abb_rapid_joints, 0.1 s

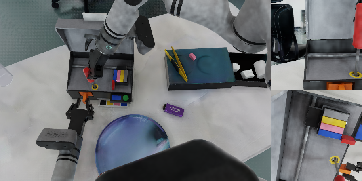R joints 86 89 -136 -47 106 66 -225, 439 35 184, 10 45 -89, -99 14 -4, 20. L joints 5 -112 136 82 107 -18 -128, 408 95 61, 89 -36 -29, -38 -93 0, 27. Camera 101 10 725, 40 -14 -91, -34 -94 0
T_ROB_R: MoveAbsJ [85.9,88.7,-135.6,-46.9,105.8,66.3,-224.6], vmax, fine, tool0;
T_ROB_R: g_MoveTo 19.7;
T_ROB_L: MoveAbsJ [5.2,-112.2,136.1,81.5,106.6,-18.4,-128.2], vmax, fine, tool0;
T_ROB_L: g_MoveTo 27.4;

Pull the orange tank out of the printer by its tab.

T_ROB_R: g_MoveTo 7.0;
T_ROB_L: MoveAbsJ [3.4,-112.3,136.7,80.4,104.6,-19.3,-128.0], vmax, fine, tool0;
T_ROB_L: g_MoveTo 28.0;
